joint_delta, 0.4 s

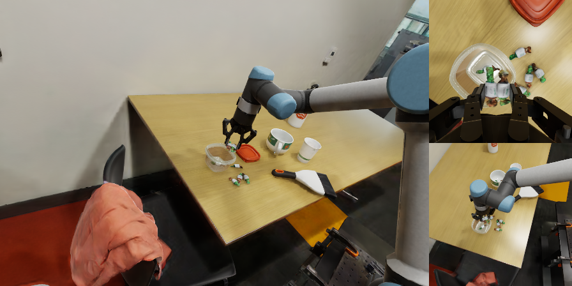R joints -200 -56 92 -126 -90 42, 659 -100 136, 0 0 -100, -89 -46 0, 34. Camera 296 644 661, 42 -71 -56, -71 -64 29

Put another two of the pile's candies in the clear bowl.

R511543471490501511466
